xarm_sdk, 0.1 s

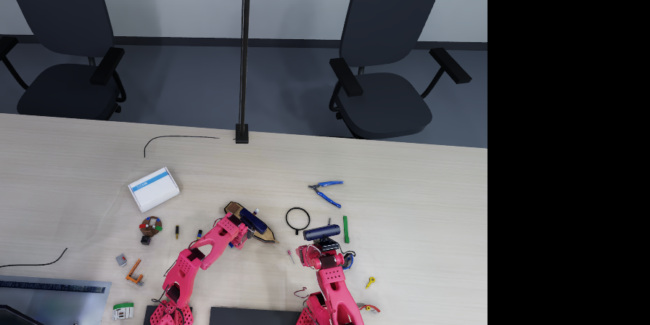R 158 -146 95, 46 11 -88, 23 -97 0, 18. L 190 36 16, 1 1 -100, 70 71 1, 23. Camera -105 24 878, 57 0 -82, 4 -100 3
right.set_servo_cartesian([157.6, -145.8, 94.6, 179.8, -28.2, 13.4])
right.set_gripper_position(136)
left.set_servo_cartesian([190.5, 35.8, 16.0, 179.2, -0.1, 135.6])
left.set_gripper_position(169)

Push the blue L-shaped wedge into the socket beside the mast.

right.set_servo_cartesian([157.5, -145.6, 94.7, 179.8, -28.2, 13.4])
right.set_gripper_position(134)
left.set_servo_cartesian([188.4, 33.1, 15.3, 179.2, -0.1, 135.5])
left.set_gripper_position(171)
